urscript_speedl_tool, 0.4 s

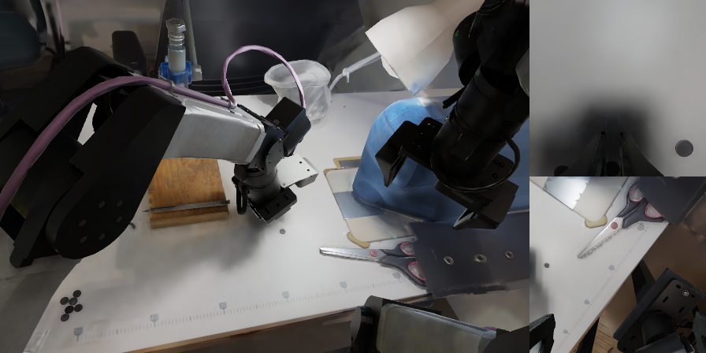R 248 335 287, 9 99 10, 77 -1 -64, 89. L 85 548 413, 26 94 23, 60 2 -80, 9. Camera 563, 10 74 66, 99 -14 0

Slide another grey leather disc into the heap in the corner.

speedl(in_tool([0.000, 0.000, 0.000, 0.00, 0.00, 0.00]), a=5) # right
rq_move(0) # right
speedl(in_tool([-0.084, 0.004, -0.019, -0.01, 0.00, 0.05]), a=5) # left
rq_move(231) # left
